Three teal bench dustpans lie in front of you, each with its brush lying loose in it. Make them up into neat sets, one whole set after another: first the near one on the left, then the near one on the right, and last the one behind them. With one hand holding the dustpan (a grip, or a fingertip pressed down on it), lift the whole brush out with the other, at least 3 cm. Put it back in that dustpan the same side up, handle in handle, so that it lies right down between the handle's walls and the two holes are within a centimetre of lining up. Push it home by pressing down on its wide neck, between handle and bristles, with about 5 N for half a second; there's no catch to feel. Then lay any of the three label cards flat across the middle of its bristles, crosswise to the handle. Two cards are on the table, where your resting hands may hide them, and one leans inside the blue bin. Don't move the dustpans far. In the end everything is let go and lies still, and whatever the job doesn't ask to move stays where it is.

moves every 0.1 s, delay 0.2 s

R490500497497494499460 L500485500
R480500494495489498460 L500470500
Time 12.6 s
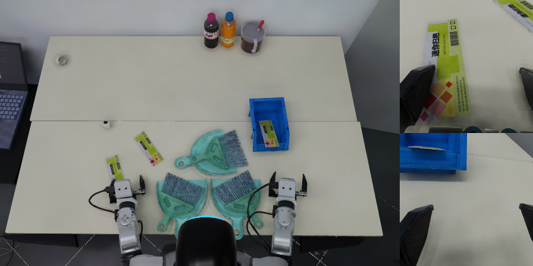C565 R567769342522528593596478484083e549756253 L434780341484541590599503515082e453757255

R464500488491480496460 L506465499496512504460
R454499485489474496472 L513470499492523507460
R447499483487470495484 L518484498489531509460
R445499482486469495494 L520493497488531508460
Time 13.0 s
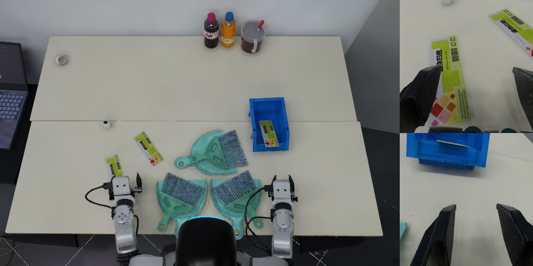C565 R560769339509535593597474501033e552755251 L435771341490542590599508507059e448756256

R444501480486469495500 L519500497488531509463
R445502479485469495500 L519503497488531509479
R445503478485470496500 L517503497489531509500
R446503477484470495500 L517502497489532508500
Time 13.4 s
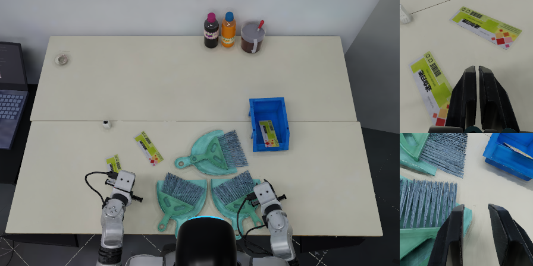C565 R541769334478549584587471540022e560752253 L442768341518555582593518467001e434748260

R446505475483470495500 L516503497489531509500
R448506474483470494500 L514502498489531509500
R449508473482470494500 L514503498489531510500
R450508473482470493500 L511503498489531511500
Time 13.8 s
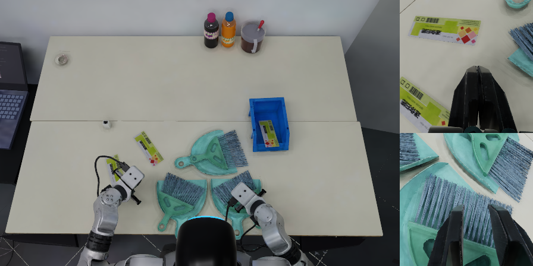C565 R521767329453562563564474572022e564749266 L449768339541568561569520431000e426739267

R451509473482470493500 L511504496489531511500
R452510473482471493500 L509504496489530511500
R454509474482471492500 L509504496489530512500
R454507475483471492500 L508503497489530512500
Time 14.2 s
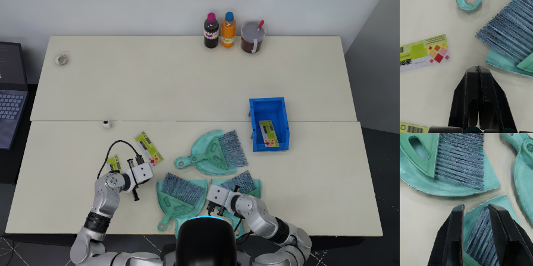C565 R502767321440573531531485594022e560746286 L456769338552579532533516407000e425732278

R458506478484473492500 L508503497489529511500
R461505481485475494500 L507503498490527510500
R470504487488481495500 L504502499492520508500
R477502492491486497500 L501500501495514507500e509486519
